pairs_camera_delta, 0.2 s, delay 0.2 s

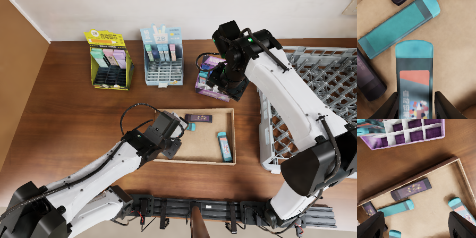R 142 -96 627, -2 19 98, 86 51 -8, 60. L -24 77 708, 28 3 96, 78 57 -25, 30. Camera 750, -7 -37 -93

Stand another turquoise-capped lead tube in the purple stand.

R: position x=+17 y=+38 z=-23 rotation rx=-10.6 ry=-13.2 rz=+6.6 grip=+1 | L: position x=+51 y=-33 z=-31 rotation rx=+17.8 ry=+4.5 rz=-2.2 grip=-11
